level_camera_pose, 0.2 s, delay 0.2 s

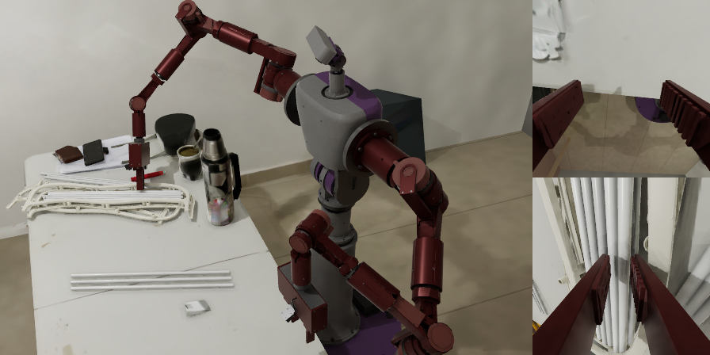R -454 1226 1735, 0 88 -48, -2 48 88, 16. L 92 1150 1012, 5 100 6, -47 -3 88, 66. Base. Head -20 54. Camera 1279, 0 56 83, 100 0 0
R386806684500588452498548588016 L523788503505600506453497588066 B500500500 E500500

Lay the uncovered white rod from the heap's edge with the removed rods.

R386807684500588452499548588016 L523788503505600506453498588066
